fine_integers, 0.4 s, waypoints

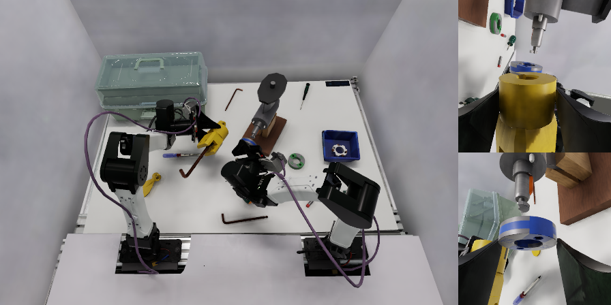R 315 -23 142, 96 -24 -16, -26 -48 -84, 64. L 374 82 155, 17 -97 -15, 16 -13 98, 63. Camera -167 25 946, 50 2 -87, -1 -100 -2
31481,-2323,14232,-16752,12250,-16392,6372,37409,8222,15499,17049,2663,321,6256

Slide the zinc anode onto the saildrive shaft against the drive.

32561,-2925,15375,-16080,12564,-16639,2224,37415,8225,15570,17056,2672,302,2103
